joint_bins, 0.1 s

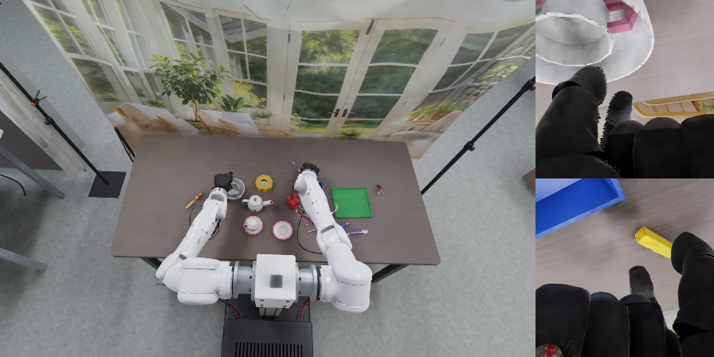R joints -52 -85 58 -45 -52 35 13, 649 -166 46, 40 50 -77, -66 74 14, 32, tips 7 -122 196, 11 -167 193, -3 -123 118, 10 -123 107, 24 -121 99. L joints 79 -59 -60 -84 60 16 -7, 561 221 85, 37 -38 -85, 89 40 21, 18, tips -18 128 194, -18 154 193, -28 122 116, -12 121 111, 6 120 103. Camera -155 36 1408, 49 -1 -87, 2 -100 2

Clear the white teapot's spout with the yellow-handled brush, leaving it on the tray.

129 126 128 131 128 127 127 88 128 128 128 128 128 128 128 128 128 128 128 128 128 128 128 128 127 128 129 128 128 129 52 128 128 128 128 128 128 128 128 128 128 128 128 128 128 128
